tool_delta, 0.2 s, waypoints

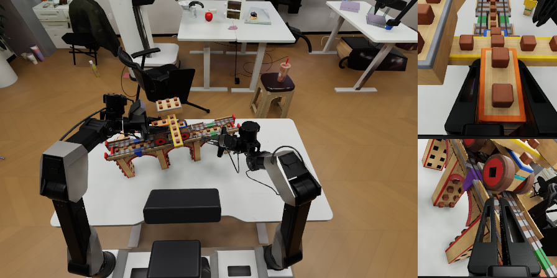R -12 577 462, -97 5 24, 17 -56 81, 5. L -166 535 499, 92 26 28, 29 0 -96, 31. Camera 804, 1 78 63, 100 -1 0

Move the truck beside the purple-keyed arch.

R501500500500500500499 L492500502500500500469
